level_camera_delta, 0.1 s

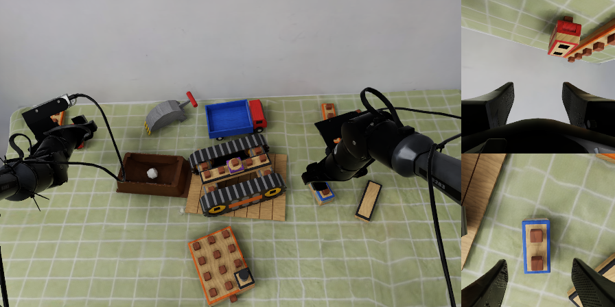R 172 633 335, -6 98 17, 95 0 32, 58. L -402 598 472, -22 48 85, -93 16 -33, 57. Camera 711, -4 84 54, 100 5 0

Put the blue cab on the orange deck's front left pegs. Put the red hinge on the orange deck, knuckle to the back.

R500500500500500500501 L488521498498503508501
